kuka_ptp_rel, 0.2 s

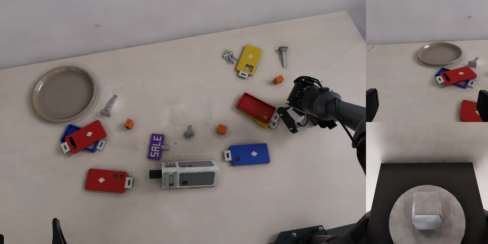R joints -10 115 -61 -59 47 -61, 369 -452 56, 15 -62 -77, 97 24 0, 90. L joints 6 1 1 -9 18 14, 179 316 192, 97 8 -23, 5 -99 -10, 100. Camera 116 11 764, 37 -8 -92, -21 -98 0

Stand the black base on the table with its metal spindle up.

R: PTP_REL {A1 0.01, A2 -1.03, A3 -0.45, A4 1.06, A5 0.84, A6 -1.57}
R: GRIP(49.3)
